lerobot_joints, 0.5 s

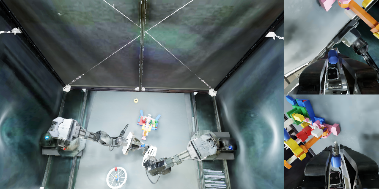R joints 24 26 8 -43 76 -118, -27 -49 85, 69 9 -72, -70 35 -62, 11. L joints -5 12 42 -16 -27 -121, -23 -20 97, 3 -88 -48, 68 -33 65, 17. Camera -202 5 1269, 43 -2 -90, 2 -100 3
{"right_j1.pos": 23.7, "right_j2.pos": 25.5, "right_j3.pos": 8.1, "right_j4.pos": -42.8, "right_j5.pos": 76.2, "right_j6.pos": -118.1, "right_grip.pos": 19, "left_j1.pos": -4.6, "left_j2.pos": 11.9, "left_j3.pos": 42.0, "left_j4.pos": -15.5, "left_j5.pos": -27.4, "left_j6.pos": -121.3, "left_grip.pos": 28}

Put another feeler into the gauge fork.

{"right_j1.pos": 24.2, "right_j2.pos": 25.3, "right_j3.pos": 7.5, "right_j4.pos": -42.5, "right_j5.pos": 77.1, "right_j6.pos": -118.5, "right_grip.pos": 37, "left_j1.pos": -4.6, "left_j2.pos": 11.9, "left_j3.pos": 42.0, "left_j4.pos": -15.4, "left_j5.pos": -27.4, "left_j6.pos": -121.3, "left_grip.pos": 0}
